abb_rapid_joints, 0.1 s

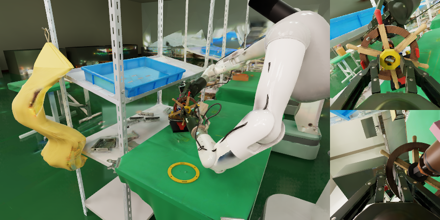R joints 92 -61 -91 33 -7 -77 74, 430 70 235, 8 98 -20, -22 -18 -96, 16. L joints -35 49 38 -45 6 76 78, 396 82 177, 60 -79 6, -72 -58 -38, 42. Camera 2 988 551, 47 -81 -35, -86 -51 0
T_ROB_R: MoveAbsJ [92.0,-60.7,-90.7,33.3,-7.0,-77.2,74.0], vmax, fine, tool0;
T_ROB_R: g_MoveTo 15.9;
T_ROB_L: MoveAbsJ [-35.5,49.3,37.7,-45.1,5.7,76.4,78.4], vmax, fine, tool0;
T_ROB_L: g_MoveTo 41.8;

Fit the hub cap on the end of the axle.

T_ROB_R: g_MoveTo 0.0;
T_ROB_L: MoveAbsJ [-35.6,49.3,36.2,-45.1,7.7,76.5,86.1], vmax, fine, tool0;
T_ROB_L: g_MoveTo 29.5;
